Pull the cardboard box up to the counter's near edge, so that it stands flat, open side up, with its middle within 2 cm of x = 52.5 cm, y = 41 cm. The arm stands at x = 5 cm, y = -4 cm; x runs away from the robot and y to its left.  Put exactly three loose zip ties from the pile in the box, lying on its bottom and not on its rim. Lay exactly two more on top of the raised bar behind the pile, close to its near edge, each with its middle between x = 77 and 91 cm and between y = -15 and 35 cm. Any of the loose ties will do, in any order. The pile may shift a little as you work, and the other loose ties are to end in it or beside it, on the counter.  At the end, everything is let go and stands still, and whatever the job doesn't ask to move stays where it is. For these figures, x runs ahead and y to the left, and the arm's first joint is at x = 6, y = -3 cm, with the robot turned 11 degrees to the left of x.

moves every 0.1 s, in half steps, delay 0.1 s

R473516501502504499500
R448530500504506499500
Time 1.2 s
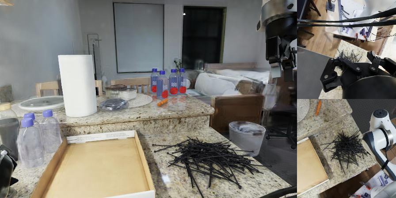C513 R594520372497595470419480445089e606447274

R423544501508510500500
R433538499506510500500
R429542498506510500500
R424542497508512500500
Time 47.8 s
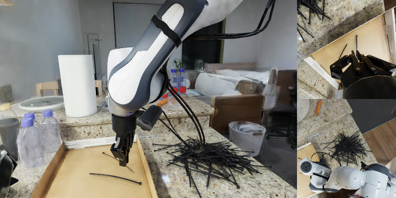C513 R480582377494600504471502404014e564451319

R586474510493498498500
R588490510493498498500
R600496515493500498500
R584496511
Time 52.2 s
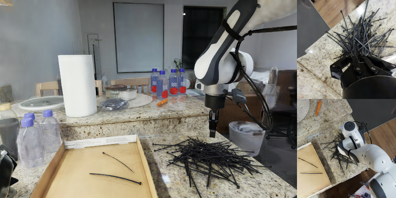C513 R564580415501600501461501408014e584446319

hold
hold
hold
hold
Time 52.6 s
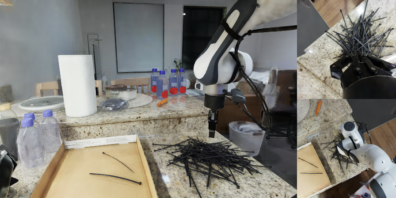C513 R563580414500600500461500408014e584447319

R504518499
R507532496
R507544496
R508546498
R506542500502498501500
R506534500
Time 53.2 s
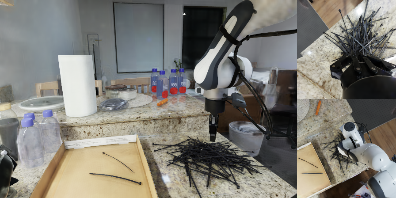C513 R564585414501600498461499408014e583448322

R506526500
R504522501
R504522499
R504522499
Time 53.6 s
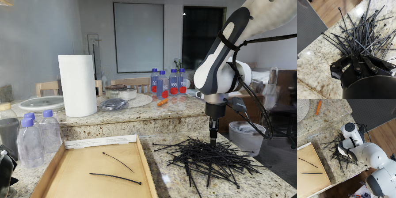C513 R565589414501600498461498408014e583449325

R504518499
R504512499
R502508499
R502504499
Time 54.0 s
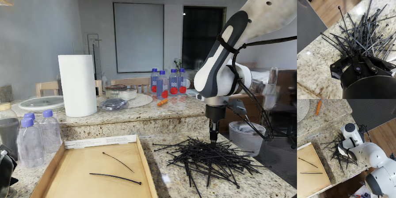C513 R565591414501600498461498408014e582449326

R501504498
R503504495
R502502493
R502502493
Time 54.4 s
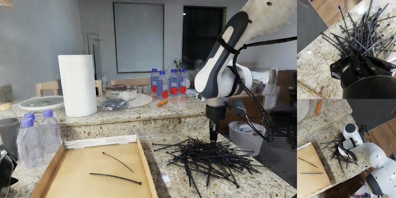C513 R565591414500600500462500408014e582449326

R502502493
R502502493
R502502493
R502502493
